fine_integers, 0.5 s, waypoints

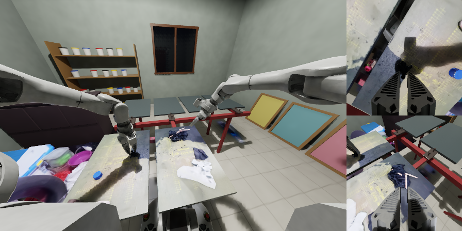R 514 -120 146, 24 43 -87, 88 -47 1, 23. L 330 311 44, 3 3 -100, -70 71 0, 25. Base. Camera -121 26 591, 87 0 -50, 0 -100 0
51396,-12000,14584,-24132,-14430,-6416,2323,32972,31086,4402,-11802,28655,251,2536,0,0,0

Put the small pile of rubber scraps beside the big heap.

51986,-12232,15006,-24119,-14077,-6670,2396,33044,31131,5690,-11810,28646,252,2177,0,0,0
